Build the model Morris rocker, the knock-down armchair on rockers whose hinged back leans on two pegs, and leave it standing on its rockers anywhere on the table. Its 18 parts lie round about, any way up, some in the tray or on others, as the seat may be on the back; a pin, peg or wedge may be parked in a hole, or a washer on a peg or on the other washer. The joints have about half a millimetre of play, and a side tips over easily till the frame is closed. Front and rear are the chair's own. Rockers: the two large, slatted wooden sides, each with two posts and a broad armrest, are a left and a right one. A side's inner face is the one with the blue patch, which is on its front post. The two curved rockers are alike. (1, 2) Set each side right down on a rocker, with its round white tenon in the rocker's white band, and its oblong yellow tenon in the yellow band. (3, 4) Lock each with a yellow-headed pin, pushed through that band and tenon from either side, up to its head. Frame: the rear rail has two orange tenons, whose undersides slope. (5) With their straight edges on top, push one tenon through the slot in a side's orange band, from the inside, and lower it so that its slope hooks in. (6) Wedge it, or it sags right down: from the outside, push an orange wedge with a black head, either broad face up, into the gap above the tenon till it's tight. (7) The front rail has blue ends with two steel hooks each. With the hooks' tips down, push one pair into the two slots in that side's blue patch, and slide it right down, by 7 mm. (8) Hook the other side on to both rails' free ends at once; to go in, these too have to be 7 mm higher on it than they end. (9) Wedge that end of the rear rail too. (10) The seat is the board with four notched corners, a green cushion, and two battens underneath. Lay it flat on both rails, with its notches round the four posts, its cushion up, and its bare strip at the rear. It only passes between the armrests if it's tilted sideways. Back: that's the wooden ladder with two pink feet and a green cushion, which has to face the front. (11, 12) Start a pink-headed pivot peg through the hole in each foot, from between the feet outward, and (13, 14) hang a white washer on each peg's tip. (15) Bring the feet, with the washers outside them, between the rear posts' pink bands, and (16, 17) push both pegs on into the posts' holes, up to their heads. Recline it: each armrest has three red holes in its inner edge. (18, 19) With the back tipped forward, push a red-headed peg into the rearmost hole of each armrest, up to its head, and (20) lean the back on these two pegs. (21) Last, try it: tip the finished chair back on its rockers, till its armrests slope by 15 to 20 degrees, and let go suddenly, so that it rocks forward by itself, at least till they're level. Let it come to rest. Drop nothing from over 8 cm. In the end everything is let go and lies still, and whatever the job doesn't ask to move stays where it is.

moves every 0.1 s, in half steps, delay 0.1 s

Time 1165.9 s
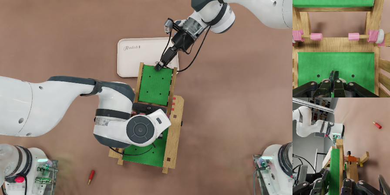C570 R506708353433533433508592538027e615614326 L497731295504598517598499481000e399595278

R496498488
R496498488
R496498490
R496498492
R496496492
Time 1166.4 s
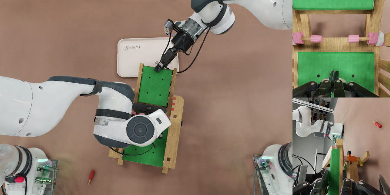C570 R506708353433533434509592538027e615614325 L497731295504598517598499481000e399595278

R496496494
R498496494
R498496496
R498498496
hold
hold
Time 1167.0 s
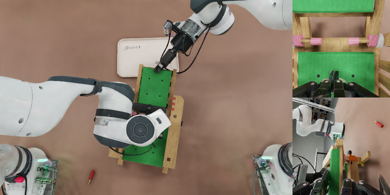C570 R505708351433533433508592538027e615614325 L497731295504598517598499481000e399595278

R502498504
R502498504
R502498504
R502498504
R502498504
R502500504
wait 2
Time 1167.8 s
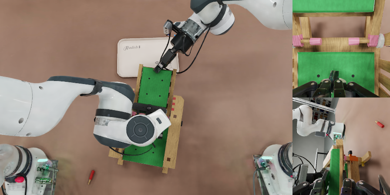C570 R505707352433533433507592538027e615614325 L497731295504598517598499481000e399595278

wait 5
L496496498
L496494496502500500500
L496488496504500500514
L496484498506498500508
L498482506508498500508
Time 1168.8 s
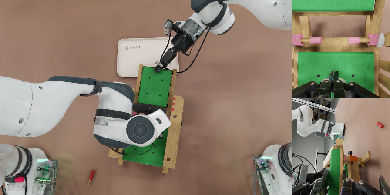C570 R505707352433533433507592538027e615614325 L496731295504598518598500481010e399595278

L502482514506500498500
L504482524
L506482536
L508482546
L512482554
